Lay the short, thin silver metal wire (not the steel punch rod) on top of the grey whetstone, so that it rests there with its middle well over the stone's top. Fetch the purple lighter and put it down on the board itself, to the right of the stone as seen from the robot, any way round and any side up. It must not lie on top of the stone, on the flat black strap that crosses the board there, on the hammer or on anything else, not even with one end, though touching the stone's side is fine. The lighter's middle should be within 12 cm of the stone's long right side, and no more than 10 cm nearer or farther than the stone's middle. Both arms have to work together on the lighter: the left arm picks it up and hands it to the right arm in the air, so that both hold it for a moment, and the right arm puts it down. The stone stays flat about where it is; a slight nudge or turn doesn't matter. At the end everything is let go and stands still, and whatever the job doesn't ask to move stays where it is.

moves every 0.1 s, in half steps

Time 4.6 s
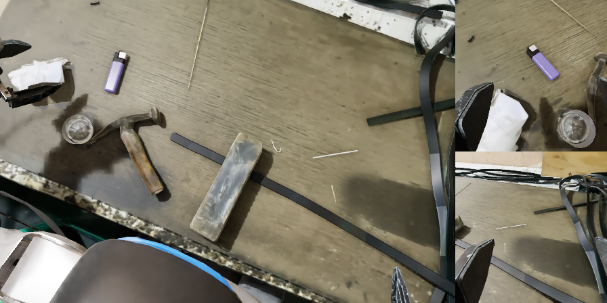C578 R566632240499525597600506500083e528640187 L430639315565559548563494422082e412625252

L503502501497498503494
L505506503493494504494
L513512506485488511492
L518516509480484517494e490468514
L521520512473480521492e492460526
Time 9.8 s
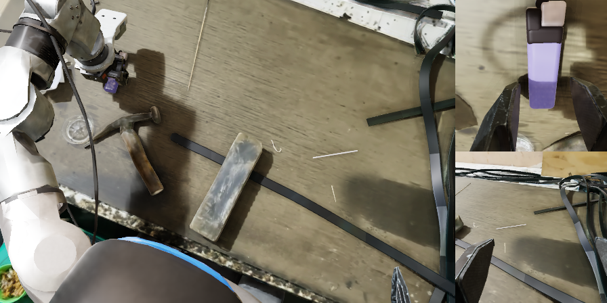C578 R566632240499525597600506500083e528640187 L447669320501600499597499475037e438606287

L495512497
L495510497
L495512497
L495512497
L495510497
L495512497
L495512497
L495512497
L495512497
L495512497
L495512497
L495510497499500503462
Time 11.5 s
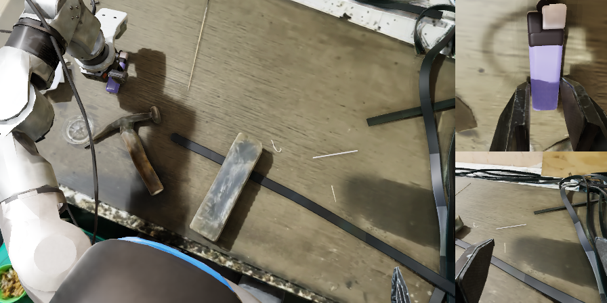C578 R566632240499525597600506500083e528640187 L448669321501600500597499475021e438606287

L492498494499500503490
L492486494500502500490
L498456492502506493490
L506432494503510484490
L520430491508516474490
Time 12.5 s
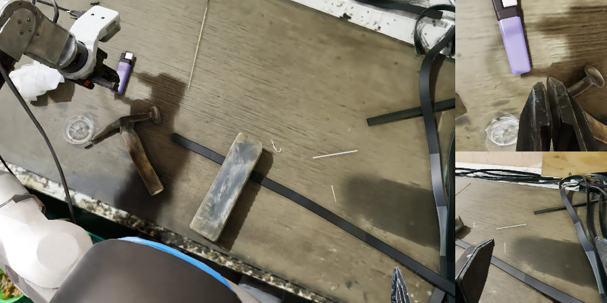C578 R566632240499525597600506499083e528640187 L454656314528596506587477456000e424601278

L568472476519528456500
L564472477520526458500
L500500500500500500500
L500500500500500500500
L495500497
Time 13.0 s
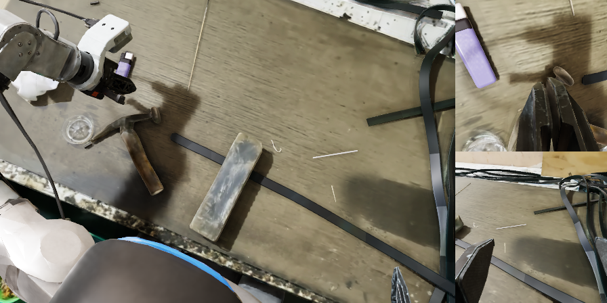C578 R566632240499525597600506499083e528640187 L459655310541591506579468448000e421600275

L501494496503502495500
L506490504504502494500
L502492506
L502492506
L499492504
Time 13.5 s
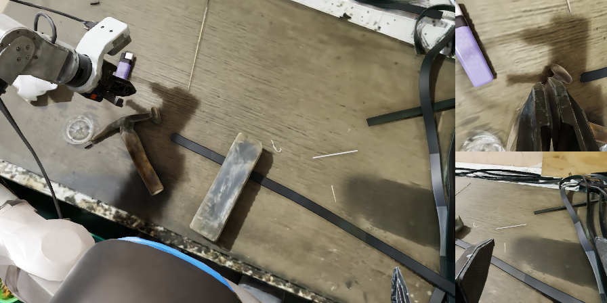C578 R566632240499525597600506499083e528640187 L460655310543590507578467447000e420600274

L499494504
L501498502
hold
hold
hold
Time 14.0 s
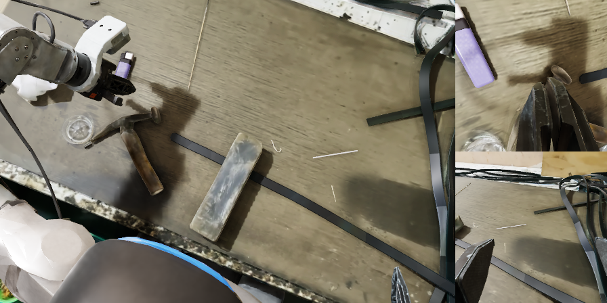C578 R566632240499525597600506499083e528640187 L460655310544590507578467447000e420600274

hold
L496500506498496507514
L493500511497492511511
L485500520492484520519
L481500525488480527512
L476504529483476533518
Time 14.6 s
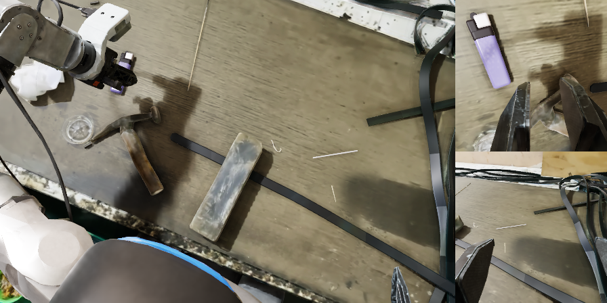C578 R566632240499525597600506499083e528640187 L458654316531595510586477454024e425601279

L470506524483476533512
L473508515485480526507
L477506512488484523507
L482504510489488518507
L487502511491490518500
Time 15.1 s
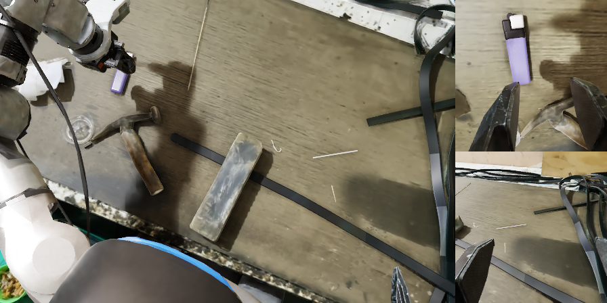C578 R566632240499525597600506499083e528640187 L455654320514599505594488467039e434600285

L480504511492490520500
L484506507493492517500
L482506508493492517500
L482504508493492517500
L484502507496494514500
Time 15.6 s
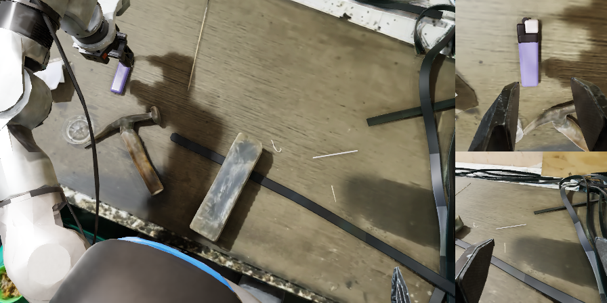C578 R566632240499525597600506499083e528640187 L453655323506600501596495473039e442598288

L482502504497496511500
L487500500500498506500
L494498502
L498496501
hold
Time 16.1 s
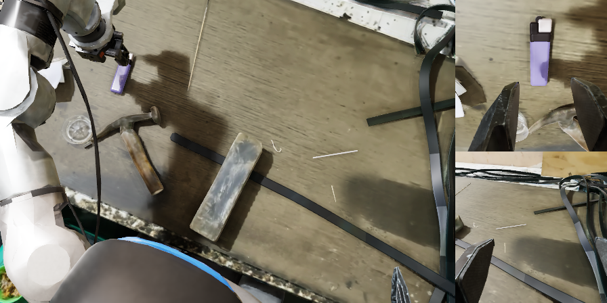C578 R566632240499525597600506499083e528640187 L451655323502600501597499475039e443598289

hold
hold
hold
L501510496
L500522494
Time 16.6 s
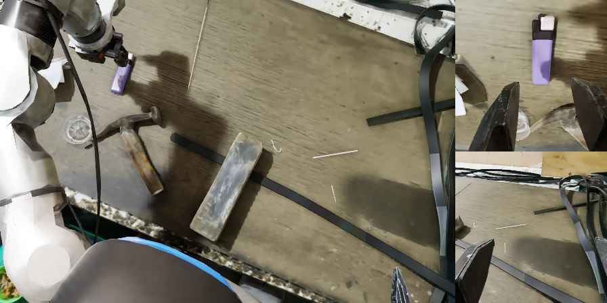C578 R566632240499525597600506499083e528640187 L450656323500600501597500475039e442598289

L503538491
L503540491
L506538492
L508524498
L506520500
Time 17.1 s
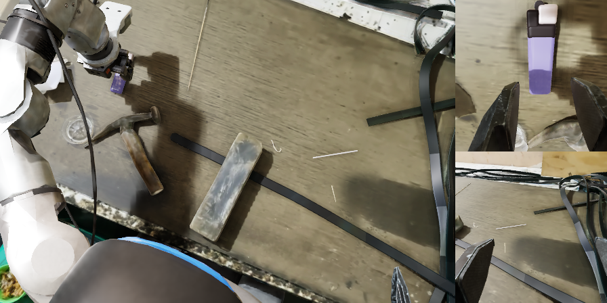C578 R566632240499525597600506499083e528640187 L451664320500600500597500474039e439603287

L501518502
L501518502
L499518503
L500516500
L501518502
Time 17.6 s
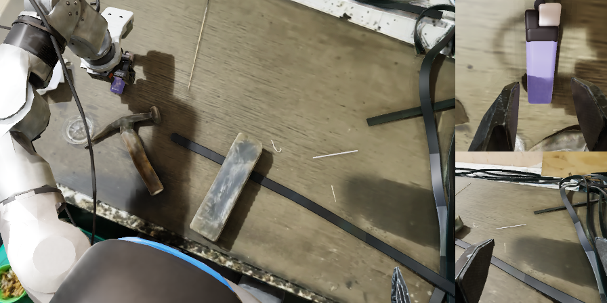C578 R566632240499525597600506499083e528640187 L451667320501600501597499475039e438605287

L501516502e504522499
L499512503e504520499
L497504503
L496502501
L496502501
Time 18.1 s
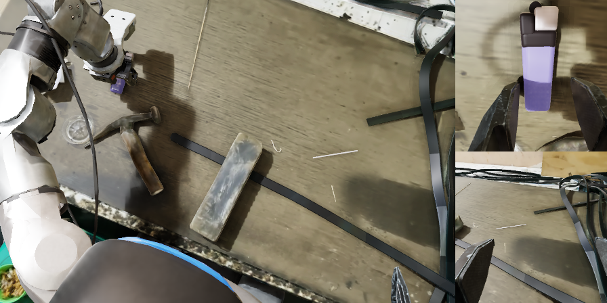C578 R566632240499525597600506499083e528640187 L451669320502600501597498474039e438607287

hold
L497504499
L498502501
hold
hold
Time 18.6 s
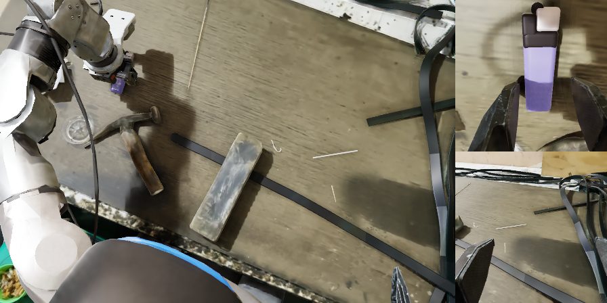C578 R566632240499525597600506499083e528640187 L451669320502600501597498475039e438607287

hold
L497502499498502501460
L499502498498502501460
L501502497498502501475
L501502497500502500479
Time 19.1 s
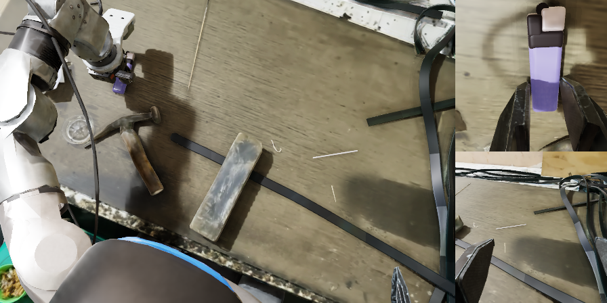C578 R566632240499525597600506499083e528640187 L451669321502600501597499474021e438607287

L501502497500502500479
L499502498500500500479
hold
hold
hold
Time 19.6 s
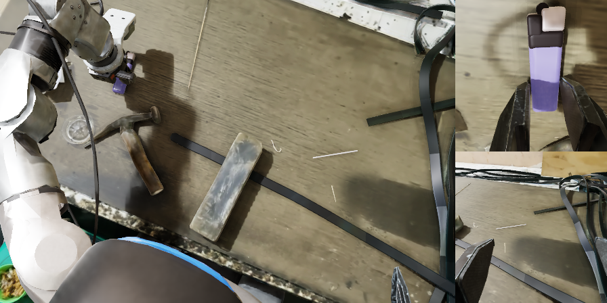C578 R566632240499525597600506499083e528640187 L451669321501600502597499474021e438607287

hold
L499488498499500496490
L499476498500502494490
L499448498503506489490
L506422504507508483490
L522422497510514473490
L535436486510518467490
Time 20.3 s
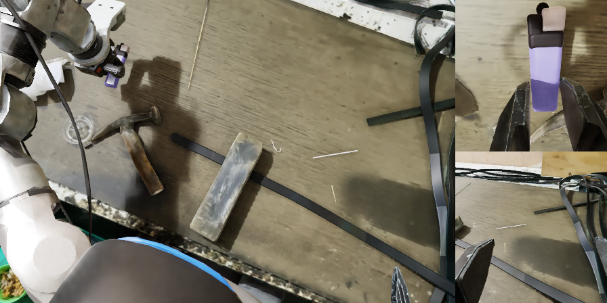C578 R566632240499525597600506499083e528640187 L451659319510599503595491469021e433603285

L548454478513522462490
L560464472514526458490
L565470473515526455490
L568466476516526453490
L567464478518526452490
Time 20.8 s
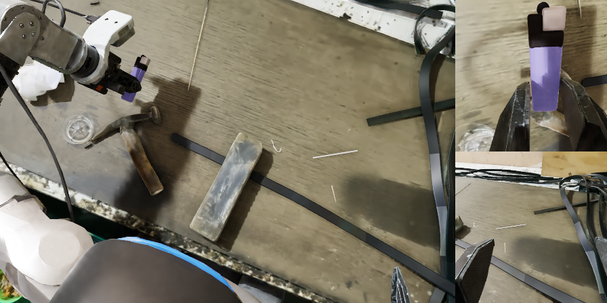C578 R566632240499525597600506499083e528640187 L461655311539592503582467453021e423602278

L561464480521524455490
L561462480521524455490
L563462479521524455490
L561460480521524455490
L558460479521524455490
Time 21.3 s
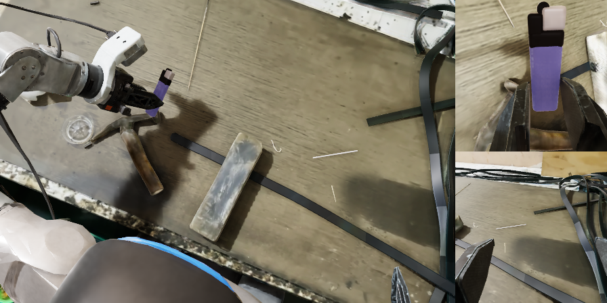C578 R566632240499525597600506499083e528640187 L472652304565576502560450438021e418601272

L556460479523524455490
L556462479523526455490
L556462478523526455490
L556462478521524455490
L555462474519524456490e496532495
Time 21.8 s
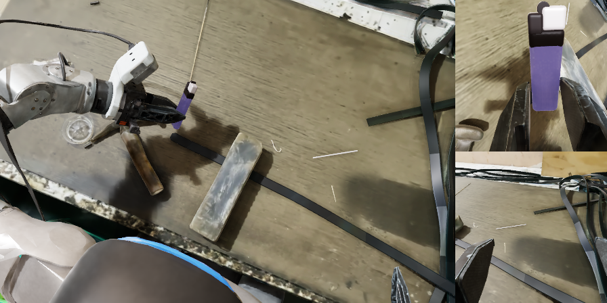C578 R566632240499525597600506499083e528640187 L483648297585552495531442425021e416603269

L554464472519524456490e499542498
L553460474521524455490
L551458477524524456490
L548464472522526457490
L545468471520524458490
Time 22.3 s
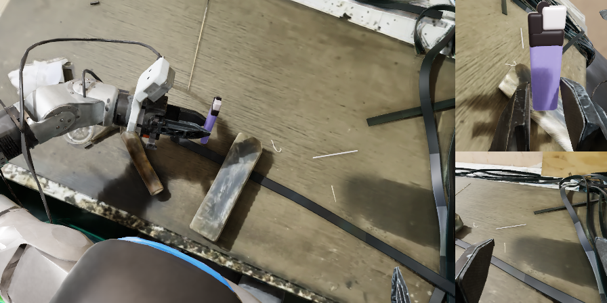C578 R566632240499525597600506499083e528640187 L495643289596523483498445416021e417614269

L541474472519522460490
L537478473516520465490
L527482481513516475490
L522482484512514479490
L517484488511512482490
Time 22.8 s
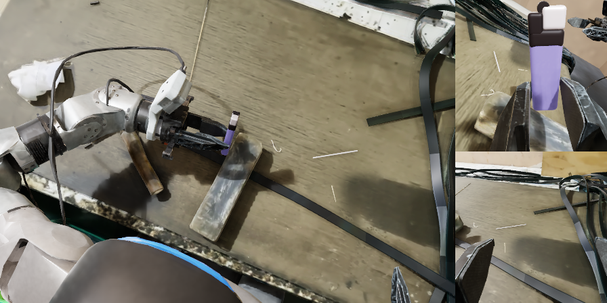C578 R566632240499525597600506499083e528640187 L502640284596504472477454414021e422623270

L517484488511510482490
L513484489510508484490
L511484490508508487490
L512484492508508487490
L512484492508508485490
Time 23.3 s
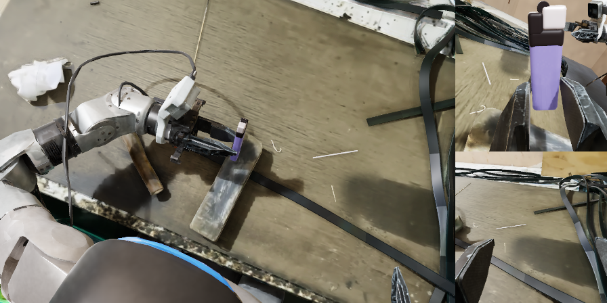C578 R566632240499525597600506499083e528640187 L505639282594496466467459415021e425627271

L510484492508506487490
L505486496508504491490
L502488499505502496490
L501488502
L500488500
L500488500
L500488500
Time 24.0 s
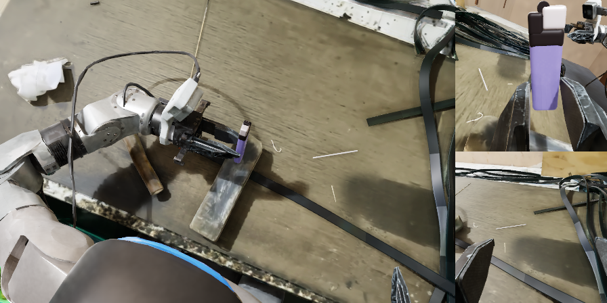C578 R566632240499525597600506499083e528640187 L506639281593493464464462415021e426629271

L501490502
L501492502
L499494503
hold
hold
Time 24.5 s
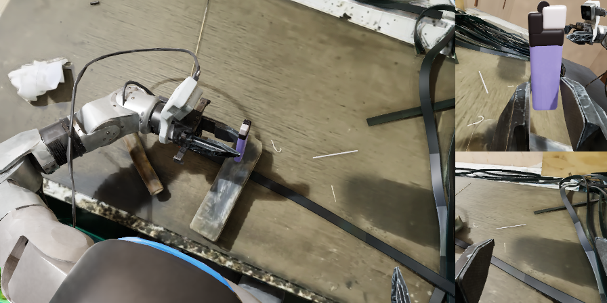C578 R566632240499525597600506499083e528640187 L506638281593493464464463414021e426628271

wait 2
R497500505501498502500e503500501
R491500518506490504500e506502506
R481500538511480507500e513504515
R469498559516470511500e520506523
R453494574520460517500e526508529
R439492585521452520500e532508534
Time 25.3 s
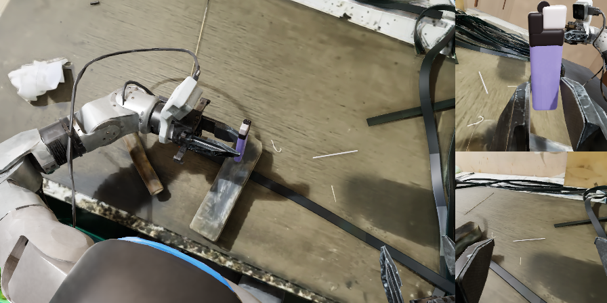C578 R561632250480515597597513518083e532641191 L506637281593493464464463414021e426628271

R427490591522444522500e536506539
R416490591520440523500e538504544
R406488585518438524500e537502549
R397490578514438525500e534500552
R394492568510438524500e534498552
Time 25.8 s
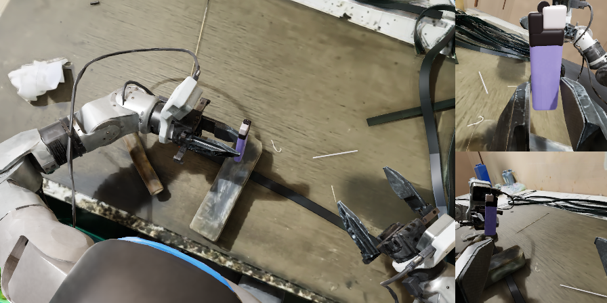C578 R543630269440497580578522559083e539642201 L506637281593493464464463414021e426628271

R393494558505440522500e532494553
R397498546500444519500e529492550
R404502535497450516500e526490546
R414504526494456515500e522490541
R426506518493462511500e519488538
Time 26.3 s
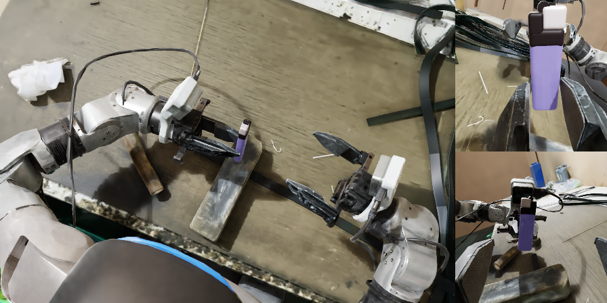C578 R523631278416490553548532582083e545640211 L506637281593493464464463414021e426628271

R439506514492470509500e514490531
R454504509496478506500e512492523
R470498506499486504500e507494516
R486492502501492502500e504496511
R495488504
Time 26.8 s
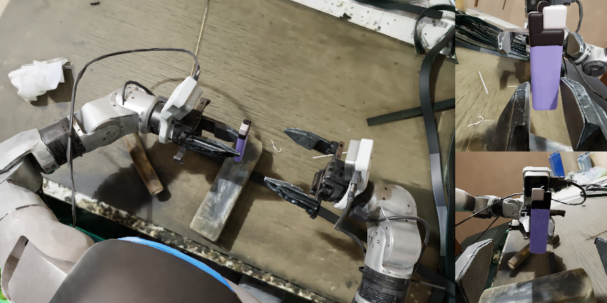C578 R516633279410491543537537585083e547639214 L506637281593493464464463414021e426628271

R497488503
R499488503
R499488503
R499488503
R498492501
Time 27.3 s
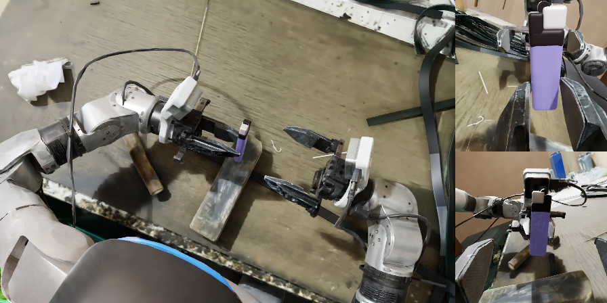C578 R516633279410490543537536586083e547639215 L506637281593493464464463414021e426628271

R498494501
hold
hold
hold
hold
R491498505501500502477
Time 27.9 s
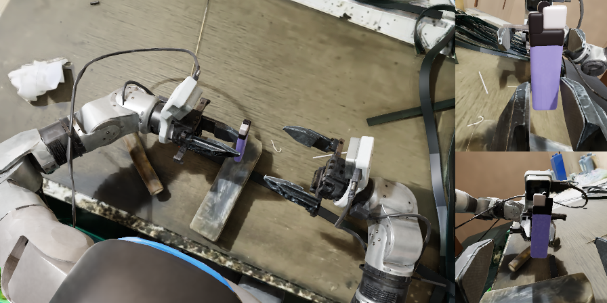C578 R516632279410489542536536586078e547639215 L506637281593493464464463414021e426628271

R482496508499502503477
R482498508498502501486
R481500506498500501487
R480502509498500501489
R478500509498500501494
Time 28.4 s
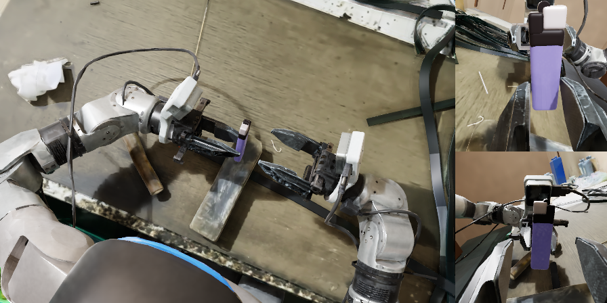C578 R512631281411488543536537586050e546640216 L506637281593493464464463414021e426628271

R480502509
R481502506
R482502508496500499500
R484502507
R485502505497500499495
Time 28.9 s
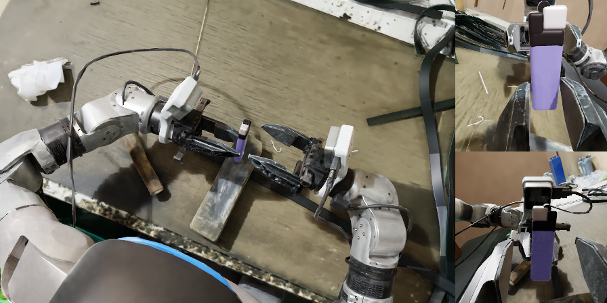C578 R509630283411489544537538585049e545641218 L506637281593493464464463414021e426628271

R486502502498500501495
R487502504
R487504504
R487504504
R487502504
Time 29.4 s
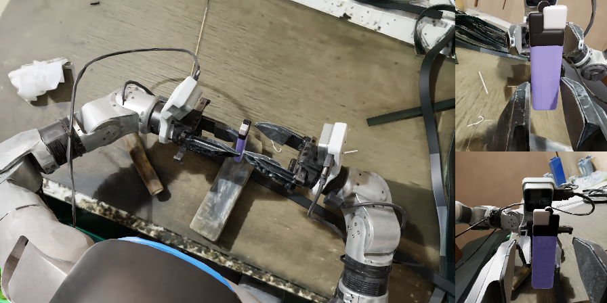C578 R507630284411488544537538585045e544641219 L506637281593493464464463414021e426628271

R485502505
R485502505
R489504504
R490504503
R489504504
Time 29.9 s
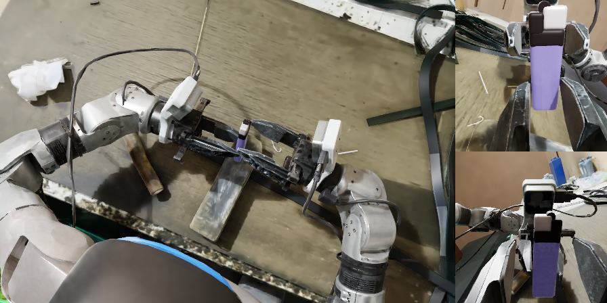C578 R505629284411488544537538585045e543641220 L506637281593493464464463414021e426628271

R487504504
R489506504
R492506502499500496460
R496506501499500496460
R496506501499498496470
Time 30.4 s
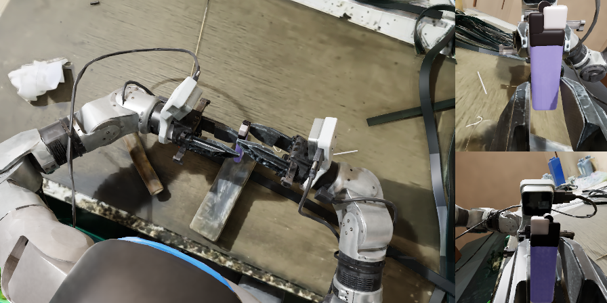C578 R504630285411488545537539584021e543642220 L506637281593493463463463415021e426628271

R496504499499498498480
R496504499499498498480
R495506497499498498480
R495504497
R497504499
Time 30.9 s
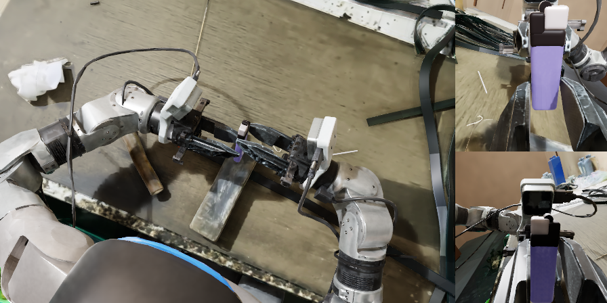C578 R504630285411489544537538585021e543642220 L506637281593493463464463415021e426628271

hold
hold
hold
hold
L502500499501500497519
L502498499501500497519
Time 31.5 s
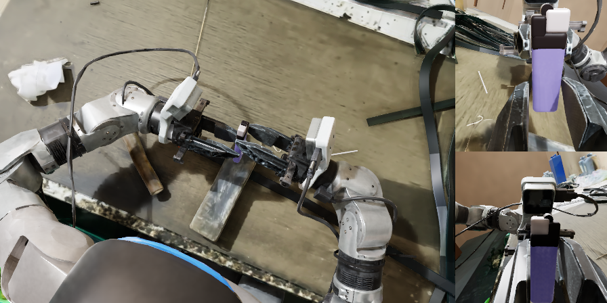C578 R503630285410490543536538585021e543641221 L506637281593492464464463414030e426628271

L502500499502500499516
R506496504 L497504499
R506496504 L497504499
R506496504
R503496503
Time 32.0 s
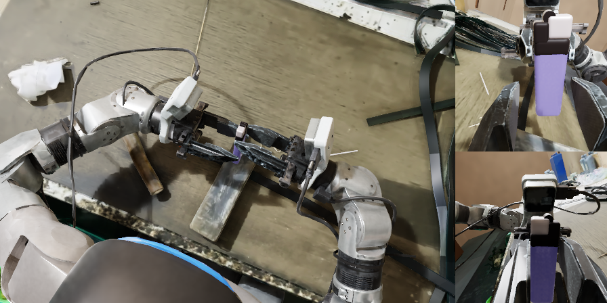C578 R503630285410490543536538585021e543641220 L506637281593493464464464414039e426628271

R511500494500500494490 L494500500
R521506487498496488490 L490500503
R517504486499496490490 L492500502
R511508482497494484490 L487500506
R508512479499492477490 L480502511
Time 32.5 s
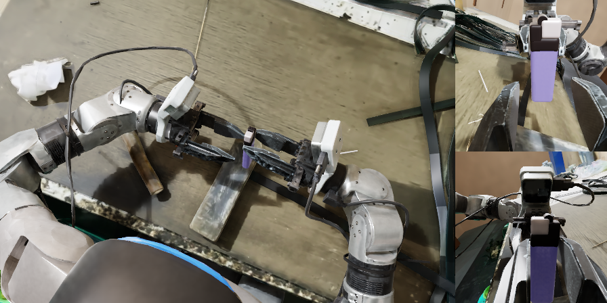C578 R506632283409498542539536585021e546640219 L505638281593494463463464414039e425628271

R509516476498490473490 L477502514
R505518477498490473490 L474498517497496499500
R503518478496490474490 L472498518498494501500
R503520478496490474490 L468498519498494501500
R501514483498492480490 L476496516
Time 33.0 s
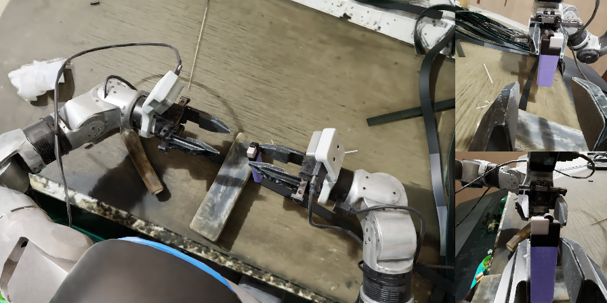C578 R508636278408516536539531587021e551636218 L499638284593495464465463414039e423625270

R501514485498494480490 L475496519500494500500
R503514484497494478490 L473498519501494502500
R505518484496494476490 L469498521501494502500
R505518484497494478490 L469496521500494500500
R505518484497494478490 L469496521501492502500
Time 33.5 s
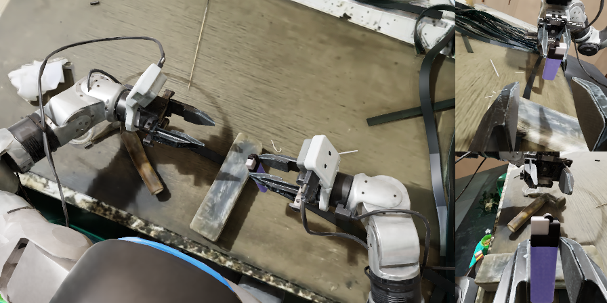C578 R508639274410530531539526588021e554633217 L493638287594498467468463413039e420623269

R507518483498494475490 L468498523501492502500
R507518483498494475490 L468496523501492502500
R507518483496494476490 L468498523499492503500
R508516485497494478490 L468496523501492504500
R508518485496496476490 L468496523501492502500
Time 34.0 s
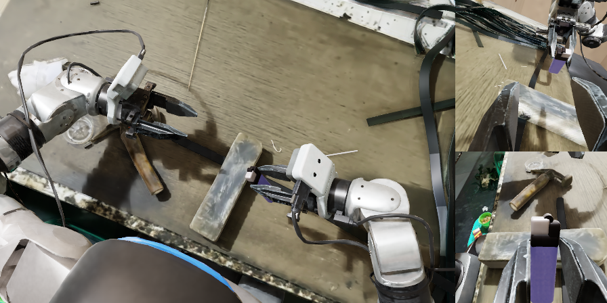C578 R509642270414544526538522590021e557629216 L487638290595501470472463411039e418620268

R508518485496496476490 L468496523501490502500
R510518484496496476490 L468498523501490502500
R510518486496496476490 L468496523501492504500
R510518486498496475490 L468496523501492504500
R510518486498496475490 L466498524501492504500
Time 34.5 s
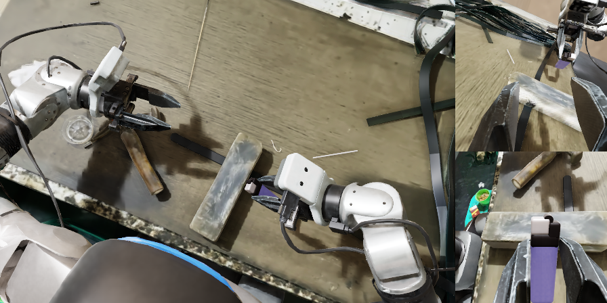C578 R510645266421558520537517591021e559626217 L480638294596504474477463410039e417617267

R512520486498496475490 L466498524501490504500
R513520487496496476490 L466498524501490504500
R513518487496496476490 L466498524501490504500
R513518487498496475490 L466498524501492502500
R512518486498498475490 L464498524501492504500
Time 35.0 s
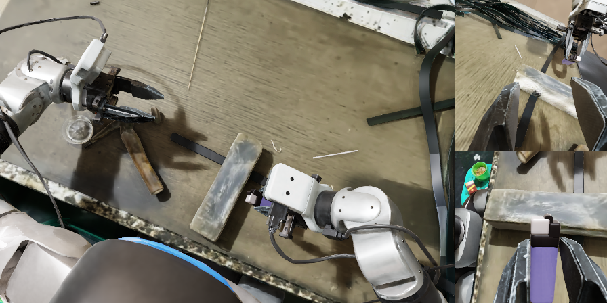C578 R511649263431570515534513593021e561623218 L474638297597507477482463409039e416615267

R514520485498498473490 L464498524501490504500
R514522485498498473490 L464496526501490504500
R516522484497496472490 L464496526501490504500
R513518487497498478490 L471498520501492504500
R517520486498498473490 L473496519501492504500
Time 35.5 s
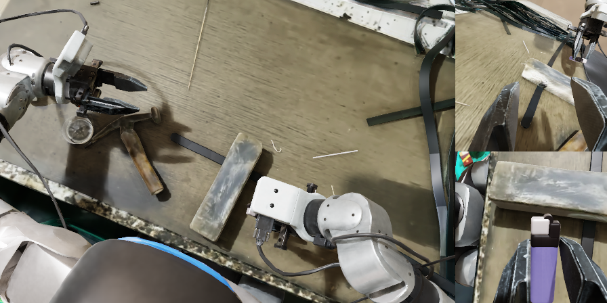C578 R512652258443581510531510595021e562620221 L468638301598510481486463408039e416614267

R517524482496496470490 L473494519503492503500
R517524482496496470490 L473496519503492503500
R517526480496496468490 L478496518503494501500
R515526482496498468490e498482539 L482496514
R515524482496496470490e497480541 L485498511501496502500
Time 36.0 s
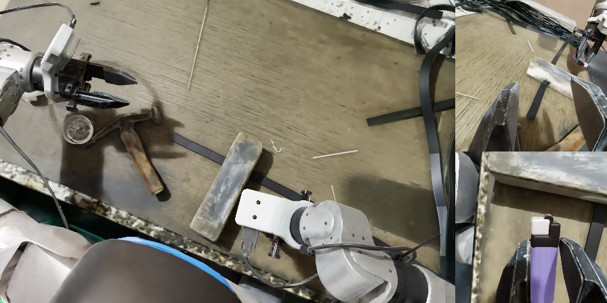C578 R514656255462592507526503596021e561617228 L465637303598512483488464407039e416614267

R514528479492498475490 L490500508
R511528484494498481490 L494500506
R510526492496500482490 L493500504
R509522495499498484490 L493502504
R507520496498498486490 L493502504
